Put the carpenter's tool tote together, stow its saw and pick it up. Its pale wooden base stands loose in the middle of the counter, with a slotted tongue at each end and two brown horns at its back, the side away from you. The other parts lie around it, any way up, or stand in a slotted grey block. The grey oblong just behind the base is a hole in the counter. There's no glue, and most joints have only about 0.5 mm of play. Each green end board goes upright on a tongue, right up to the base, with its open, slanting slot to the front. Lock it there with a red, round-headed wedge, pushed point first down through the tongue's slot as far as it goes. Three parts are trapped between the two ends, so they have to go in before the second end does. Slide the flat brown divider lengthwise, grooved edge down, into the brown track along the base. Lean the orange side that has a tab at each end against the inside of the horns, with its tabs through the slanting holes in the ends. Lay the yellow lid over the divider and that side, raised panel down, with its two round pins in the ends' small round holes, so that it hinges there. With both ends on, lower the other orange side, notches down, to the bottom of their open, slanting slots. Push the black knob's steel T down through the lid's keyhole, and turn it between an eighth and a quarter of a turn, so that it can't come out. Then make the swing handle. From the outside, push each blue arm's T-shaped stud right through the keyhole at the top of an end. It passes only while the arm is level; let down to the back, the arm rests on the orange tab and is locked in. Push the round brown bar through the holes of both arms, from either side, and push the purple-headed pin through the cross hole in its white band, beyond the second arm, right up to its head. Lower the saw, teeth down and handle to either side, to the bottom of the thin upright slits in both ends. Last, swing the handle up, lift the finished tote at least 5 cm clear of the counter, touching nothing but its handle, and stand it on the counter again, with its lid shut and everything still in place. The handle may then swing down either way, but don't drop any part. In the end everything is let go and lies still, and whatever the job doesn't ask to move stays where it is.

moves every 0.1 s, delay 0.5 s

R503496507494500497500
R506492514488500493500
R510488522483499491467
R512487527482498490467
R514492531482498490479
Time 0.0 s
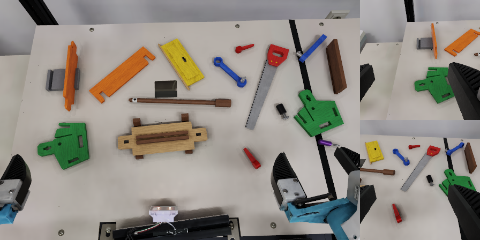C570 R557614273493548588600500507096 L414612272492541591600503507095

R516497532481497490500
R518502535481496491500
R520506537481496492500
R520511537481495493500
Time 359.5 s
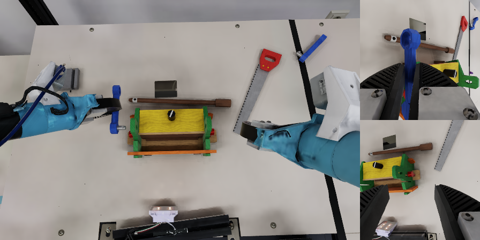C570 R534607282473584546594533495060 L463636306563564544570429503013

hold
hold
hold
hold
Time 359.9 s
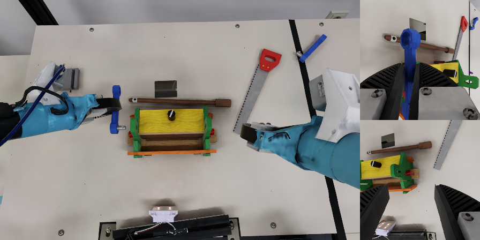C570 R535608281473585545594533495060 L463636306563564544570429504014

L503500500
L505500500
L507500500
L508500500
L505500501
L502500501
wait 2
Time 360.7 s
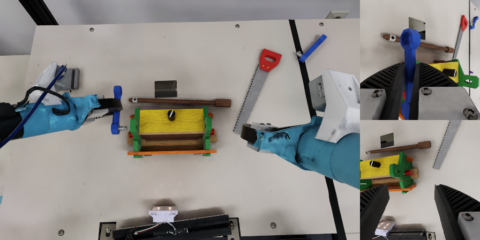C570 R535608281474585545595532495060 L464636305563564543570429503014

L500499501
L500498501
L502498501
L504498501
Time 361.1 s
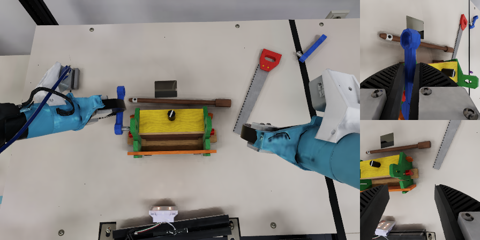C570 R535608281474585545594532495060 L465636305563564543570429503014

L505498501
L505498501
L505498502
L506498502
L508497502
L511497501
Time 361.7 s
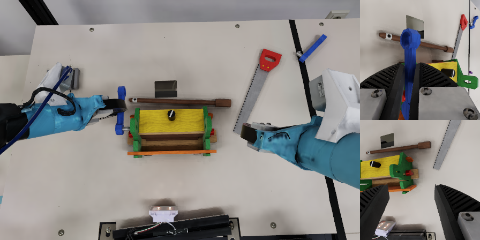C570 R535608281473585545594532495060 L466636305563564543570429504014

L511497501
L512496500
L513496500
L513495500
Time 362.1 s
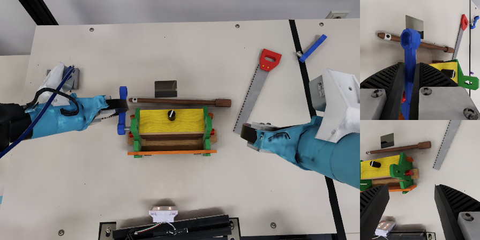C570 R535608281473585545594532495060 L467636305562565544571430504014

L510495500
L508495501
L507495501
L506495501
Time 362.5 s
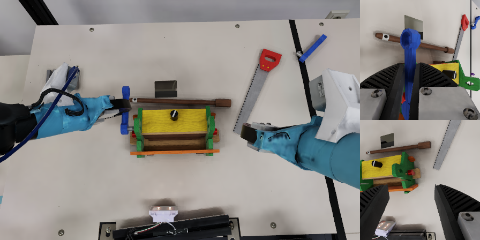C570 R535608281473585545594532495060 L469637305561565544572430504014

L506494501
L505495501
L504495500
L503496500
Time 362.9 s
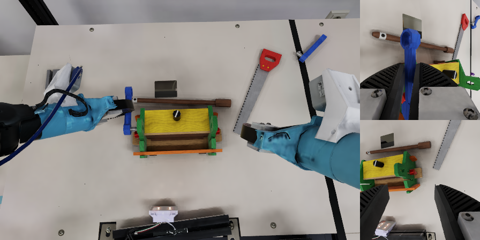C570 R535608281474585545594532495060 L470637305561565544572430504014

L502497500
L502497500
L501498499
hold
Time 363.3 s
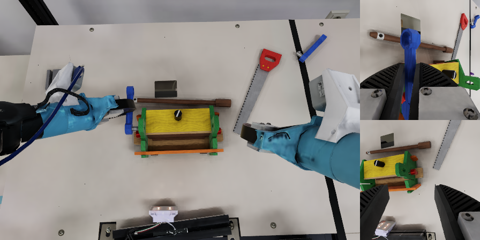C570 R535608281474585545594532495060 L471637306562565544571430503014

L498501500
L498501500
L498501500
L498501500
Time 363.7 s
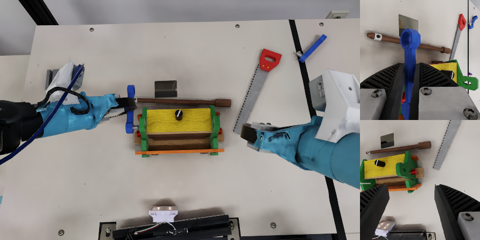C570 R535608281474585545594532495060 L472636306563564544570429504014

L498501500
L498501500
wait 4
L500502499
hold
L501502500
L501502500
L502502500
L503502500
L504502500
L504501501
L506501501
L508501501
L510501501
L511501501
L508501502
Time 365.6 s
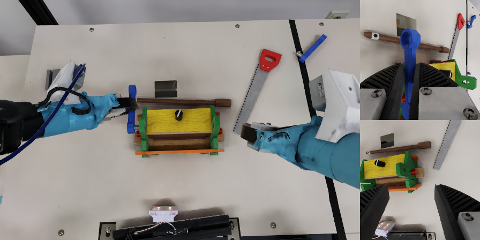C570 R535608281474585545594532495060 L472635306563564544570429503014

L506502502
L504502502
L503502502
L503502502
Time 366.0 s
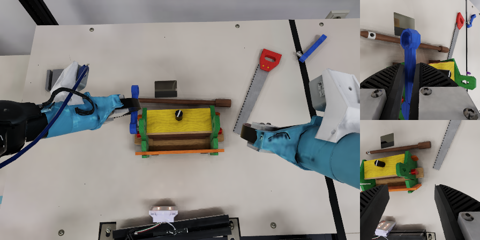C570 R535608281474585545594532495060 L474635305563564544570429503014

L502502502
L502501502
L501501502
hold
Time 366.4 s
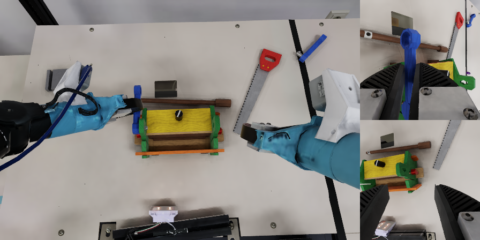C570 R535608281474585545594532495060 L475635305563564544570429503014

hold
hold
hold
hold
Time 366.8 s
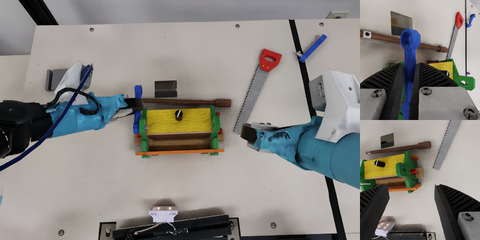C570 R535608281474585545594532495060 L476636306563564544570429503014

L500503499494500500490
L500506499488499500490
L499508498482500500490
L499509496479501500490
L498510494478501500490
L497510494478501500490
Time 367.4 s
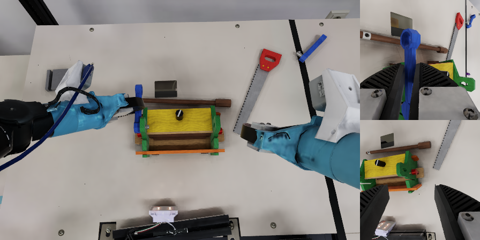C570 R535608281474585545594532495060 L476636306563564544570429504014

L496509493477500499490
L496509492477500499490
L496506493484500500490
L496504495490499500490
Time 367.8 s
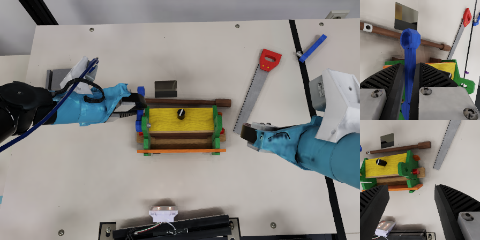C570 R535608281474585545594532495060 L477638306563571532570430516014

L496502496495499501490
L496501496
L496501496
L497500497
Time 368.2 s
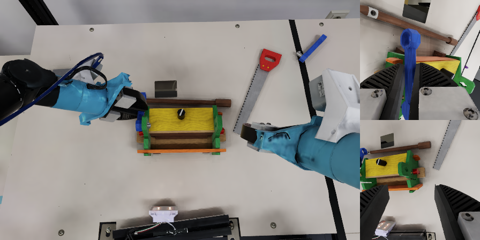C570 R535608281474585545594532495060 L477641305564575515569435531014

L497500497
L498500497
L498500498
hold
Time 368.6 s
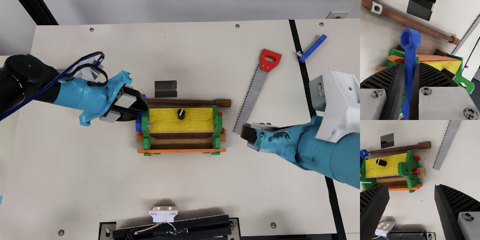C570 R535608281474585545594532495060 L477642304564576512569436535014

hold
hold
hold
R506500514499504498500 L500500500501501500518
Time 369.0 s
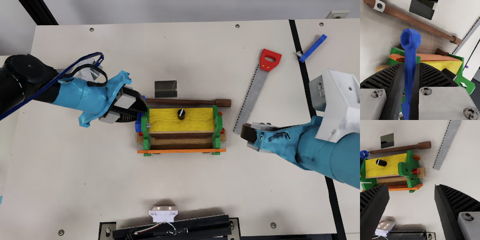C570 R535608281474585545594532495060 L476642304564576511569437537014

R512500527499508496500 L500500500501501500518
R517498539500512495500 L500500500501501500514
R514498530501509497500
R515500530500510497484
R517499533501510496484
R520500539500512495491
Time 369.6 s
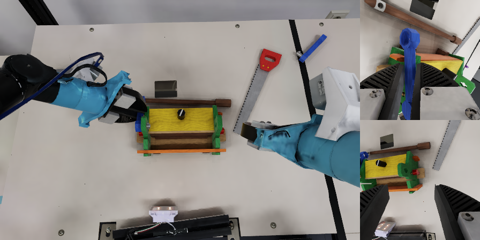C570 R535608283475585545595531493060 L476642304564576510569437537022

R516499529501509496500
R517501529501509496500 L494494500
R519502532501509496500 L490489500
R523503538501511495500 L486484498
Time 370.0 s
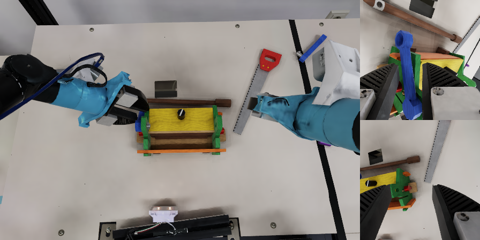C570 R540609294484587546595526483050 L476642303564576510569437536030

R518501528501508497500 L490486498
R519502527501508497500 L493487499
R521504530501508496500 L494487501
R524506536502510495500 L493486501
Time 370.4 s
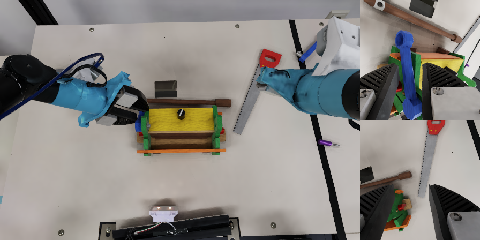C570 R545610304493588547594522472045 L476641303564576510569437536030

R519504527502508496500 L495488501
R520505526502508496500 L488484497504500502500
R522506528501508496500 L482479492508500504500
R526508534501509495500 L476475488511501505500
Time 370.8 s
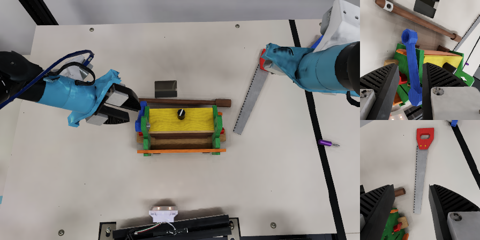C570 R550612314502588547592518464045 L472638302564576510569438536030

R520505524501507497500 L482483490508501504500
R521507524502507497500 L483488489508502505531
R524508526502508496500 L483490488509502507531
R529511531502509495500 L480489485511502508519
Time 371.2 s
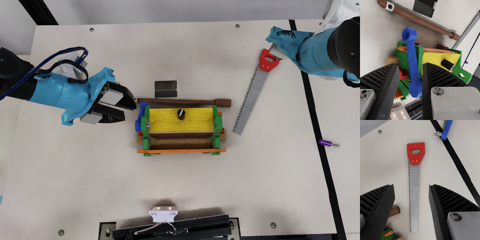C570 R556615323510588547589513456045 L469635302563577512570437534030

R522507523502507496500 L485491491509501506500
R523509522502506496500 L485493492509501507500
R524510524502507496500 L483493492511501508500
R529513529502508496500 L480492490513501509500
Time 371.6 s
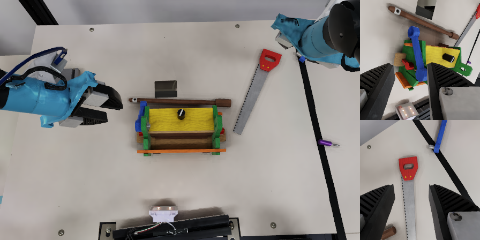C570 R563619332517587546585510449045 L463629299559578519574438527050

R523509520502506497500 L485493494510500507500
R523511519502506497500 L485494495510500507500
R525512521502506496500 L483494494511500508500
R530516526502507495500 L480493491513500509500
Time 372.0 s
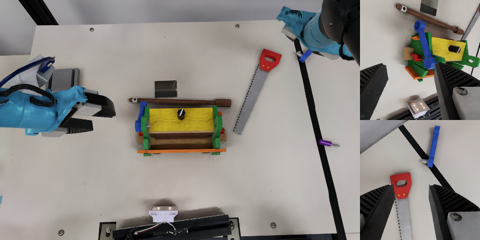C570 R569623340525586545582506443045 L458626294554581524579441519060

R523511518502505496500 L485494495510500507500
R524512516502505497500 L484495495510500507500
R526514518502506497500 L483495494511500508500
R529516521502506496500 L481494493512500509500
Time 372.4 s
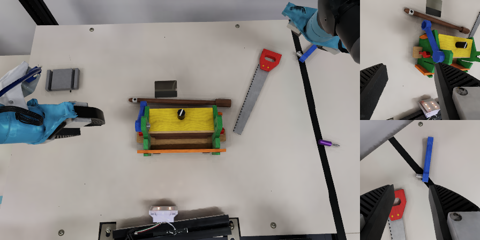C570 R577629347531585544578504438045 L453624290548582532584446511060

R524513515502505497500 L485495496509500507500
R520512512502504497500 L486496497508500506500
R517509511502503498500 L488496498508499506500
R516507511502503498500 L489496498508499505500
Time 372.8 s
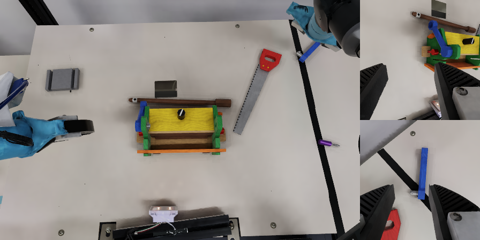C570 R584635354536583542575501433045 L448622286542582539588452505060

R515506509501502498500 L490496500507499505500
R513504507501502498500 L492496500506499503500
R511502505 L493496501505499503500
R509501505 L494496502505499503500
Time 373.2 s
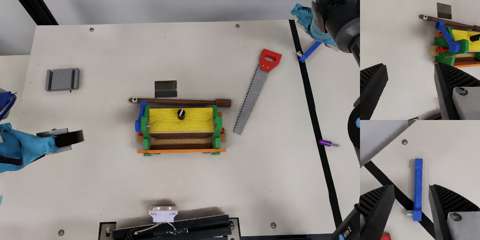C570 R591642358541582541571500430045 L443622283537581546591459500060

R509501504502502499500 L494496502505499503500
R509501505502502499500 L493496502505499502500
R509501505501502499500 L494496502504499502500
R508499503 L496497503504499501500
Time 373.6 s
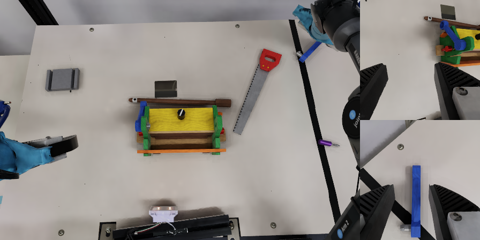C570 R594646361543581540570499429045 L441621281533580550593463497060

R506496501 L498497503503499500500
R505495500 L498497504
R504495500 L499496505
R504495499 L499496505
